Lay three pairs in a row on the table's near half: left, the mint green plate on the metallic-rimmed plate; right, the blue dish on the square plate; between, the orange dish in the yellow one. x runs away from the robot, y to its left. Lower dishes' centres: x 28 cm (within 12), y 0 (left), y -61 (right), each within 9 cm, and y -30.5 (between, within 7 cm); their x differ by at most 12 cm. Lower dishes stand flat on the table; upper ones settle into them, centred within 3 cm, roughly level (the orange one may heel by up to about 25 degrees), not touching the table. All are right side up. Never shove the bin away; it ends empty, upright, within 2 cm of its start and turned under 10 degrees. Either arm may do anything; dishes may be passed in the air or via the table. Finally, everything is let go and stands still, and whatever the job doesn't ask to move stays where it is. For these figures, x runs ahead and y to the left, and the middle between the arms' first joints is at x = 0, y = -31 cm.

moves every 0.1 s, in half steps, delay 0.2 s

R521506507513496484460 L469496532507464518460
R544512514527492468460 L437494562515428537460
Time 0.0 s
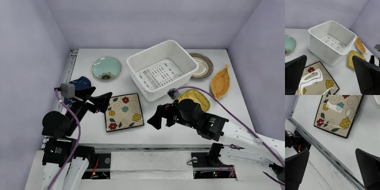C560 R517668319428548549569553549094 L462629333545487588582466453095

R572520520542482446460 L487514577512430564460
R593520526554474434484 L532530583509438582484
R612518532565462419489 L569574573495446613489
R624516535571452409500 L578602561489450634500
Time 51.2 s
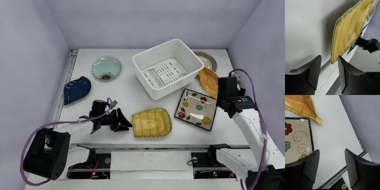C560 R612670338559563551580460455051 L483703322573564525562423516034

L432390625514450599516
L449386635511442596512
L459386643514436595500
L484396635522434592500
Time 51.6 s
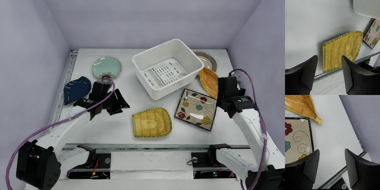C560 R612670338559563551580460455051 L480680345537579549584449519050

L501398626533434592500
L520430597534440595500
L528454577531446596500
L543484562527456579500
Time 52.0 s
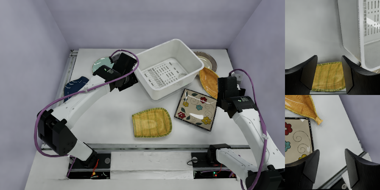C560 R612670338559563551580460455051 L491661368495576565591477534050

L554496558524468562500
L522498535517478542500
L496490520511484524500
L462486501505488519500
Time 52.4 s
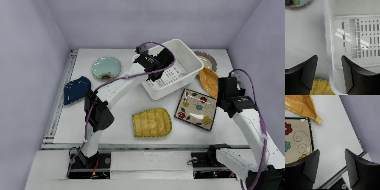C560 R612670338559563551580460455051 L509662379469563571590496543050

L459478500505490513500
L466484503506492511500
L467490501503492512500
L469490502503492512500
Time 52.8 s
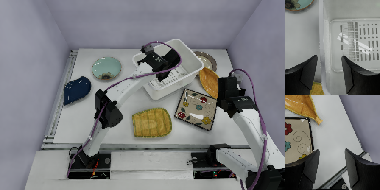C560 R612670338559563551580460455051 L508661379465562571589498545050

L469492502503492512500
L470490505504492510500
L472492505504494510500
L472492505504494510500
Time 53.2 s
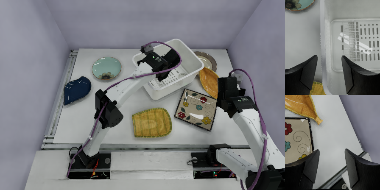C560 R612670338559563551580460455051 L508661379465562570589499545050

L472492505504494510500
L472492505504494510500
L472492505504494510500
L472494504504494510500
L478496501502496510500
L486498496499498506500
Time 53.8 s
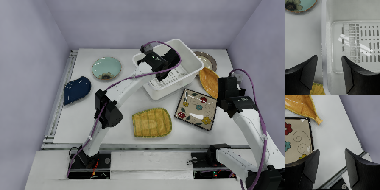C560 R612670338559563551580460455051 L506660380462560571588500547050

L491494496
L493496495
L495496496
L495494496
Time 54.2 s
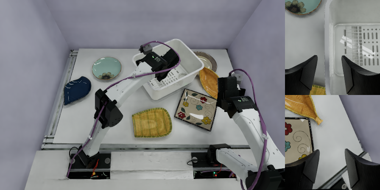C560 R612670338559563551580460455051 L505661380461559571588502548050

L494494498
L495494496
L494494498
L494494498
L496494498
L496494498
L496494498
L494494498
L504500510505500493500
L511504524508502486500
L507520535509504484500
L500522541510504481500
L492522540510506481500
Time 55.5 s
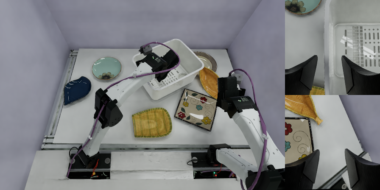C560 R612670338559563551580460455051 L505665382460559570588502548050

L493520538511506479500
L494522530508506482500
L496524524504506484500
L502514516503506488500
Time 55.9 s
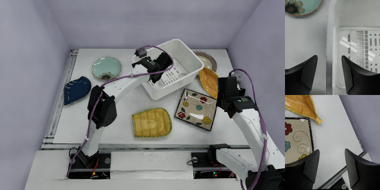C560 R612670338559563551580460455051 L499673386460558571587499550050

L505504509501506492500
L514486504503506493460
L517478501506506492460
L515480500503506493468
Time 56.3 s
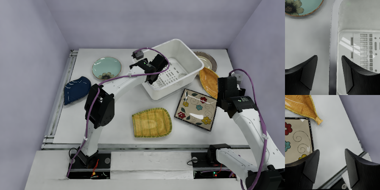C560 R612670338559563551580460455051 L497677388460558571586499550039

L509482495502504496494
L507482494502504496495
L507482494502506496495
L502482494500508496490
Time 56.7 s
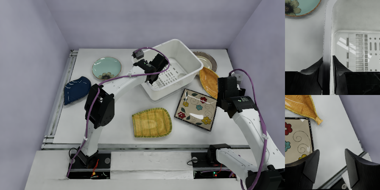C560 R612670338559563551580460455051 L498677389461558571586495551013

L498482495500508496490
L489484491499508497490
L480490485496510498500
L470488483495508502500
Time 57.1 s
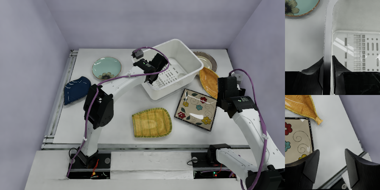C560 R612670338559563551580460455051 L498676389463558573586492550011

L463482480494508504500
L460480481493508506504
L457482479493508506500
L462480482494506508500
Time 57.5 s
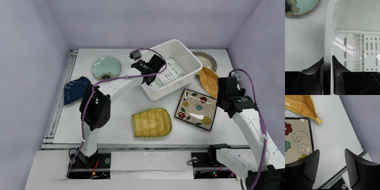C560 R612670338559563551580460455051 L496677388465559573586490550010

L468478484496504509500
L478478486496504509500
L482480486498504510500
L481480488498504510500
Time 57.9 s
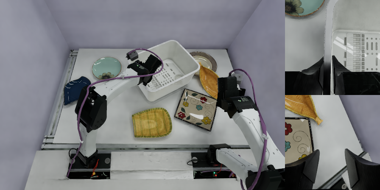C560 R612670338559562551580460455051 L493677387465559573586490550011

L481480488498504510500
L481480488498504510500
L481480488498504510500
L481480488498504510500
L483480489498504510500
L486482492499504508500
L491486496
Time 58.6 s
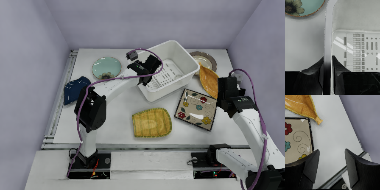C560 R612670338559563551580460455051 L492676386465559573587492549011

L493492497
L494494499
L494494499
L494494499
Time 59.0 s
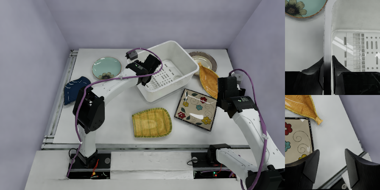C560 R612670338559562551580460455051 L491675386465559573587493548010

L494494499
L494494499
L494494499
L494496498
L496496500
L496498500
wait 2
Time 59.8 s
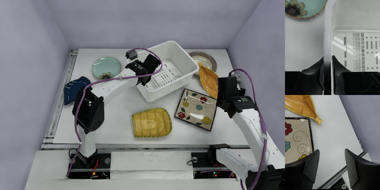C560 R612670338559562551580460455051 L491674385465559573588494548010

L501500507
L508504512503498499500
L509506515
L510508517
L505510513502498501514
L503510508499498502511
L505510509500498500534
L519512510501498492525
L522506505500498489518
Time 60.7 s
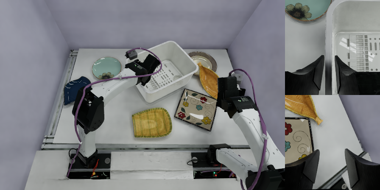C560 R612670338559563551580460455051 L488674385461557572588500548028

L520500498498496488500
L523476492499496491500
L526450489502496490500
L537436494505500489500
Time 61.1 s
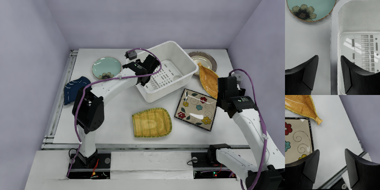C560 R612670338559563551580460455051 L486671383458557570587505548046

L543436496503502488500
L523466488488516497500
L499494482472526505500
L457520479458538523500
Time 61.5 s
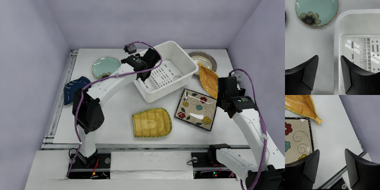C560 R612670338559563551580460455051 L486659383458555572588505548046

L431526479449548533500
L396526478441556542494
L381522478437564547494
L374520479432572547500
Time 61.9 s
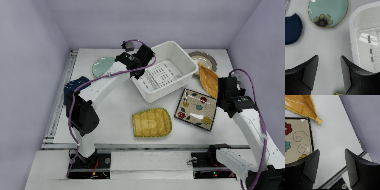C560 R612670338559563551580460455051 L471659378455561566589534529045

L370522484431576545500
L373530496438576539500
L381536510445576533500
L395564516454570526500
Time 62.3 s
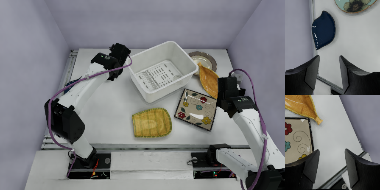C560 R612670338559563551580460455051 L442658371451568554576564488041

L409584525462562519500
L436608527473546506500
L457618530484534497500
L490618533494522489500
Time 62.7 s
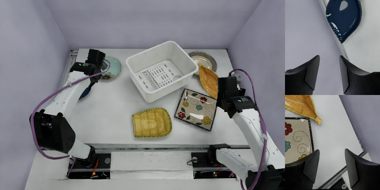C560 R612670338559563551580460455051 L419667364449573544556568452041

L511616531497514486500
L527580538505508483500
L533558540510504481500
L534540543513502479500
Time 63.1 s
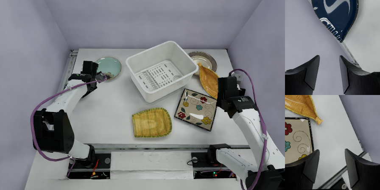C560 R612670338559563551580460455051 L413680361448576540549564441041

L533534540511502479500
L535534536509502478500
L533534536509502480500
L533534536509500478500
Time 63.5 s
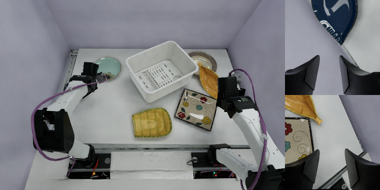C560 R612670338559563551580460455051 L413681362448575541548565442041

L533534536509500478500
L533534536509500478500
L533534536509500478500
L533534536509500478500
L532532533509500480500
L528522527510500482500
L522508520510500487500
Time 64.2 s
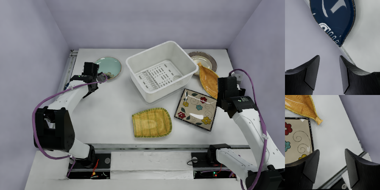C560 R612670338559563551580460455051 L414684364451577541550564441041

L517500516509500489500
L516500513507500490500
L515500511506500492500
L515498511506500492500
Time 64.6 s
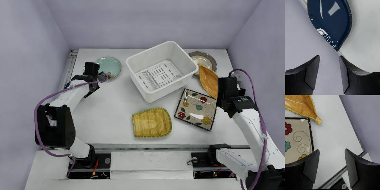C560 R612670338559563551580460455051 L415685365452577542552563443041

L512498512506502492500
L512498512505500493500
L512498512505500493500
L513498510505502493500
L511498511505500493500
L511498511505500493500
L512498512505502493500
L512498512505500493500
L511514520508502492500
L512528529511504489500
L509550530511504489500
L510572524508504492500
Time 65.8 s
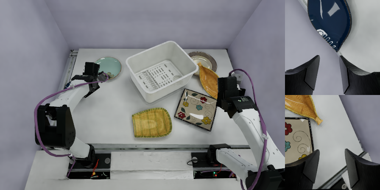C560 R612670338559563551580460455051 L416685367453577544553564444041

L507588509504502495500
L506594507
L506590502
L504584502503502497500
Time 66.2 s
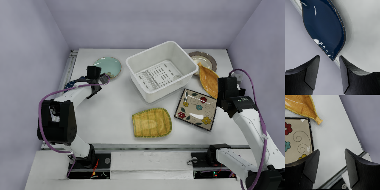C560 R612670338559563551580460455051 L416696368454577545553564444041

L502570505500504496500
L498556510497506492500
L489526530501506492500
L479506545505504493500
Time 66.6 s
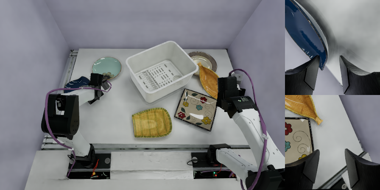C560 R612670338559563551580460455051 L416707367454578544553563443041

L481504540503504493500
L488506534501504494500
L500508504497502497460
L507508483496500498460
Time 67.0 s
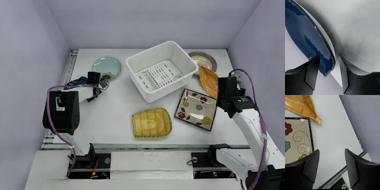C560 R612670338559563551580460455051 L412707372454577545553564445040

L510506482496500498475
L512506481497500497494
L510506487497500497494
L506506492498500495494
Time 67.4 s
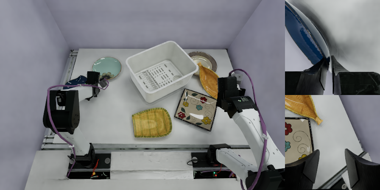C560 R612670338559563551580460455051 L411708372454577545553564444008

L506506492
L506506492
L509504493
L511506494
L509506493
L509504493
L509504493
L509504493
L508506492
L508506492
L508506492
L509504493
L508506492
L508504492
L506504492
L497470501501500498494
L489436511504500502494
L486410518503502499494
L483390530
L481380540512506498494
L480374542517508501494
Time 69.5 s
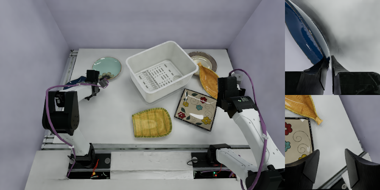C560 R612670338559563551580460455051 L412704371457581541554559440007

L501412507507518499494
L524448473497528497494
L550468434486536492494
L567480404477542488494
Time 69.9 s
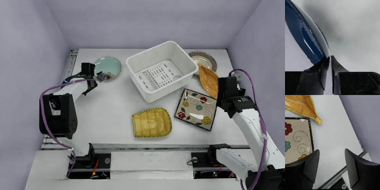C560 R612670338559563551580460455051 L413695371463583542554556438007

L590474380473548486494
L606464369471552486494
L625458360473552486494
L634458353473550486494
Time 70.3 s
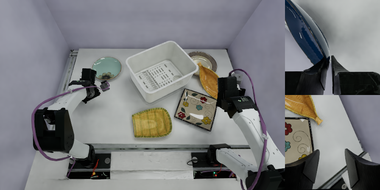C560 R612670338559563551580460455051 L425694353478591535544541420007

L651454360479548489494
L663448367484542491494
L677452380494542498494
L689450398506542502494
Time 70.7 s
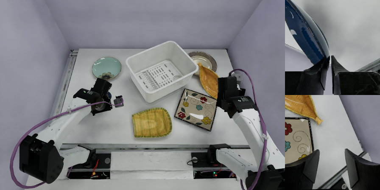C560 R612670338559563551580460455051 L450687332495596529518529406007

L709450421519544497494
L725454441527544494494
L727460466534546491494
L729462487541548485494
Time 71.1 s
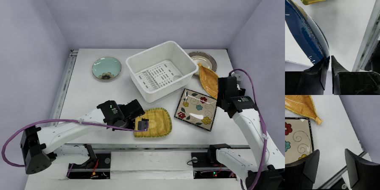C560 R612670338559563551580460455051 L483682312505596526483527405007

L729464514547550476494
L730462532549552471494
L725462558550556469494
L724458577552558465494
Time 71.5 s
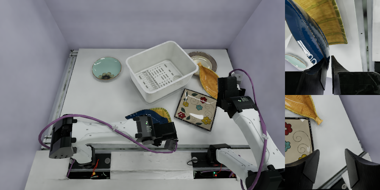C560 R612670338559563551580460455051 L515683306517593534459537417007

L716460585544566462494
L711458585536574461494
L700448598532576461494
L696438602531578459494
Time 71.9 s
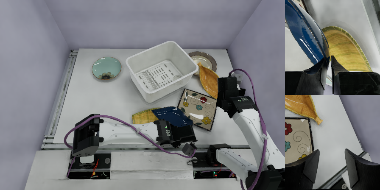C560 R612670338559563551580460455051 L540687313534587537441550437007

L682436608530574456494
L672434608531570452494
L650452603530560454494
L634466598530550454494
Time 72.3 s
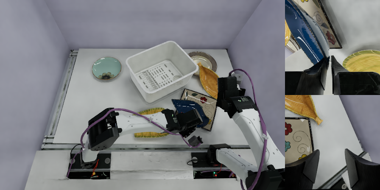C560 R612670338559563551580460455051 L559691327550582526429557459007

L599498574524536464494
L572524555516526472494
L548534529511516483494
L530544511506510492494
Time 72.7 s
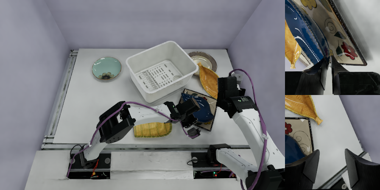C560 R612670338559563551580460455051 L567703339557580520425561472007

L519536502504508495494
L510538498500506500494
L504532495498506504514
L502526494497506507505
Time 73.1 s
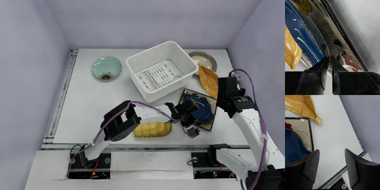C560 R612670338559563551580460455051 L570705340560577521427563474007

L510518498497506507519
L522502500498504504511
L512484498499506502526
L497478492500506500517
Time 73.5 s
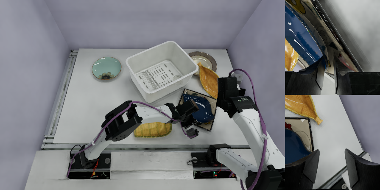C560 R612670338559563551580460455051 L570706340558579520425561474028

L472466488497506501511
L458452482497506501500
L441434486500496500500
L436418497503486497500
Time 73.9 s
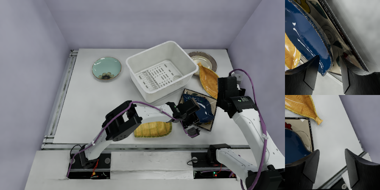C560 R612670338559563551580460455051 L568705339556580519424560474042

L425402503505474493500
L413394505504466491500
R499500502 L383378500505456489500
R496500505500496500500 L362364498507448490500
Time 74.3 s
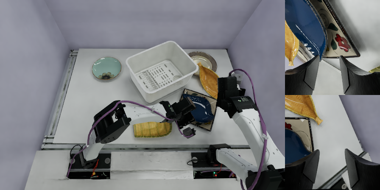C560 R612670338559563551580460455051 L557694337555580524426560469042

R470500535507464514489 L333344494510438487500
R444502565512434527489 L316332494513432486500
R443494589518406545492 L297318492518426484500
R453482602521392557500 L285308494519422482500
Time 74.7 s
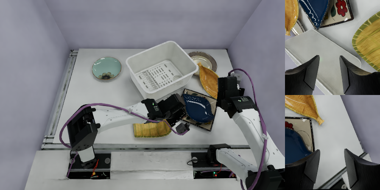C560 R610670340552565556585464462041 L536671336552575541440566455042

R475494596503392569500 L272316490522418483500
R481504592485390576500 L264324489524416484500
R493488614473388569500 L257332488529414484500
R502490624461390562500 L254342487530412485500
